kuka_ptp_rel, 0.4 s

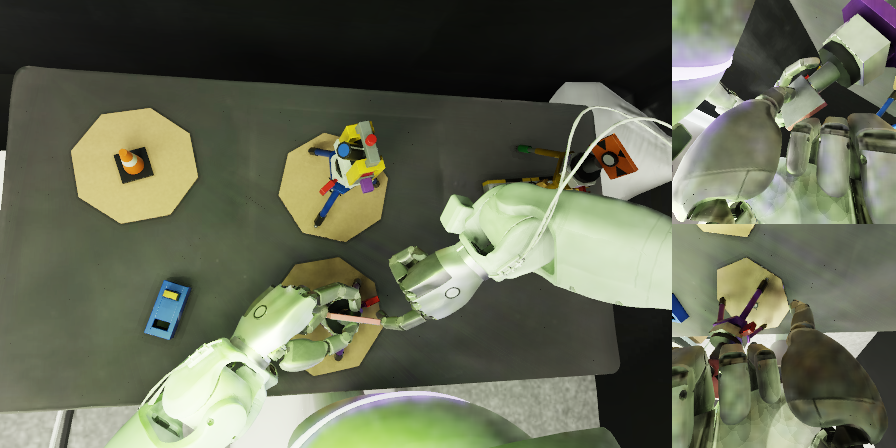R joints 132 -25 -64 106 -133 -52 29, 314 -72 168, 15 29 -95, 52 -84 -17, 83, tips -62 -42 201, -62 -140 200, -29 -73 101, -9 -77 96, 11 -85 87. L joints -1 -58 62 132 -84 -1 -1, 281 18 225, -12 -92 -37, 99 -12 -3, 12, tips -41 86 191, -42 106 192, -23 80 98, -2 81 92, 15 86 84. Camera 324 163 857, 14 -20 -97, -11 -98 19

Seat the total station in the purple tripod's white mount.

R: PTP_REL {A1 1.30, A2 -1.18, A3 -0.65, A4 0.12, A5 1.39, A6 -0.26, A7 0.73}
R: GRIP(86.1)
L: GRIP(0.0)
